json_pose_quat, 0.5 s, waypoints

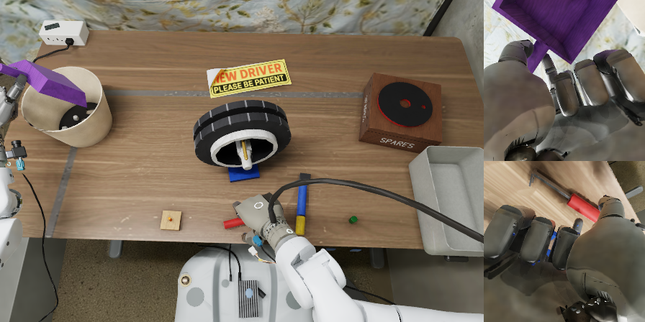R 335 1 42, -2 8 -100, -98 -21 1, 37, tips -38 -149 235, -35 -197 235, -9 -152 134, 12 -153 130, 32 -156 123. L 621 502 277, 77 -64 3, 64 77 -2, 15, tips -50 156 225, -51 182 227, -23 155 128, -2 156 126, 18 165 120. Camera 163 4 823, 41 0 -91, 0 -100 0
{"right": {"position": [0.335, 0.001, 0.042], "rotation": [0.022, -0.779, 0.626, 0.033], "gripper": 0.037, "thumb": [-0.038, -0.149, 0.235], "index": [-0.035, -0.197, 0.235], "middle": [-0.009, -0.152, 0.134], "ring": [0.012, -0.153, 0.130], "little": [0.032, -0.156, 0.123]}, "left": {"position": [0.621, 0.502, 0.277], "rotation": [0.671, 0.228, 0.659, -0.251], "gripper": 0.015, "thumb": [-0.050, 0.156, 0.225], "index": [-0.051, 0.182, 0.227], "middle": [-0.023, 0.155, 0.128], "ring": [-0.002, 0.156, 0.126], "little": [0.018, 0.165, 0.120]}}

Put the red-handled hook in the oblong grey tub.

{"right": {"position": [0.352, 0.008, 0.029], "rotation": [0.023, -0.790, 0.611, 0.033], "gripper": 0.040}, "left": {"position": [0.619, 0.502, 0.279], "rotation": [0.676, 0.226, 0.655, -0.251], "gripper": 0.000}}
